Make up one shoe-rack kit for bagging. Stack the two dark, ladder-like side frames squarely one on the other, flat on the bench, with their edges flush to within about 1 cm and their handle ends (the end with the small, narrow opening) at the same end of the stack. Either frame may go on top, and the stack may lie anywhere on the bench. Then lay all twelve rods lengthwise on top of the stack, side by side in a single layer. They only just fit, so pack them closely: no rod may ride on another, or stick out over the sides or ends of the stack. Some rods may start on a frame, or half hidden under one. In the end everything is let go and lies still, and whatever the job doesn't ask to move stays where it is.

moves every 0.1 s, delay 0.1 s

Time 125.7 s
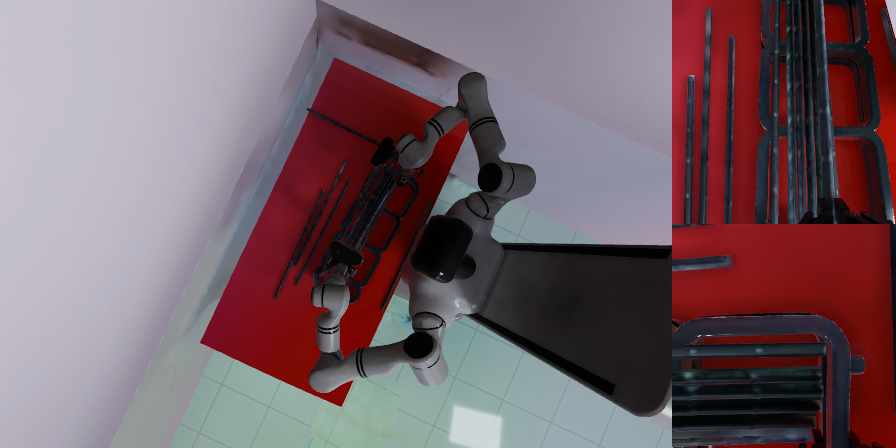C588 R561822307513599492550500586024e590738347 L508802233516597519587495451011e495740169

R499490501
R498486501
R498485502
R499485502
R499489501
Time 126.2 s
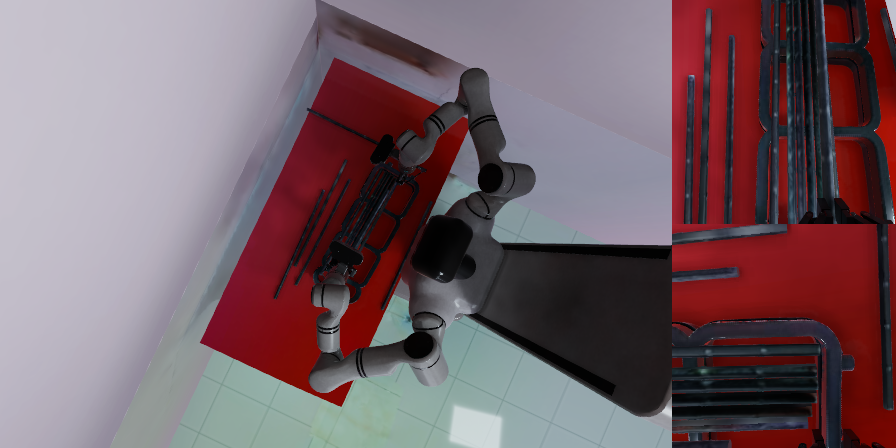C588 R560815307513599492550500586024e589734348 L508802233516597519587495451011e495740169

R499489502500498501500
R500487503499497502500
R500486504500496502500
R501486504500497501500
R500489502
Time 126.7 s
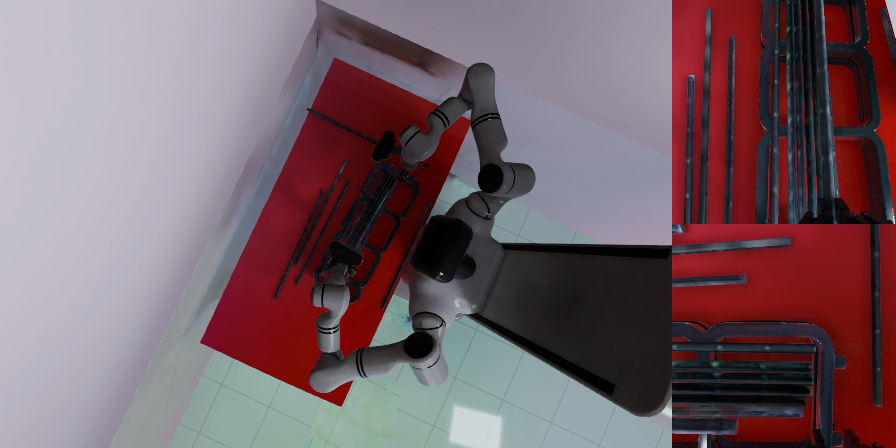C588 R559809308511599492547502588024e590730349 L508802233516597519587495451011e495740169

R502495505499491503500
R504498507498484506500
R507499509497485506500
R506499509496485506500
R507499509496485506500
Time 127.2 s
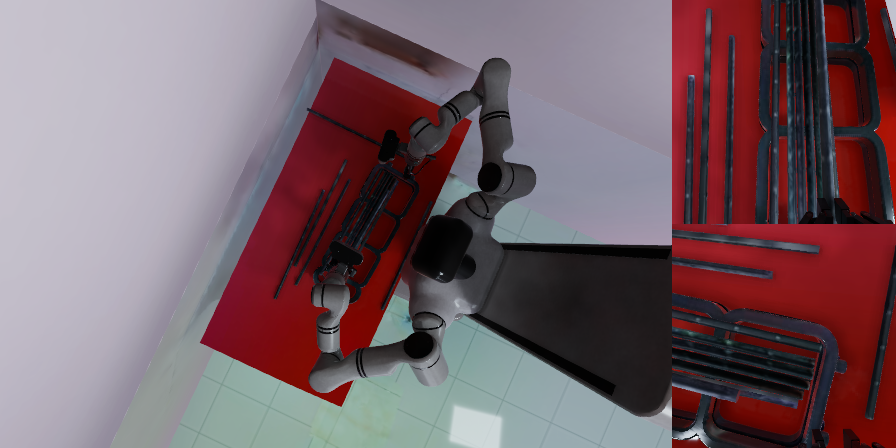C588 R561807311505599490525509597024e599726351 L508802233516597519587495451011e495740169

R507499509496486506500
R508499508496486505500e529498497
R507499508495485504500e526500496
R507499508494485504500
R507499508494486504500
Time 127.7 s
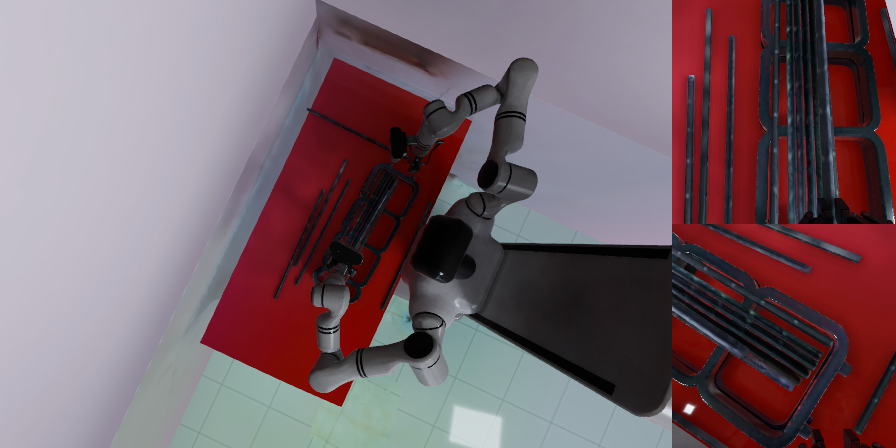C588 R563806316498598482492518598024e613724350 L508802233516597519587495451011e495740169

R508499507495486503500
R507499506495486503500
R509501504495486505500
R512502502496485506500
R515503498497488506500
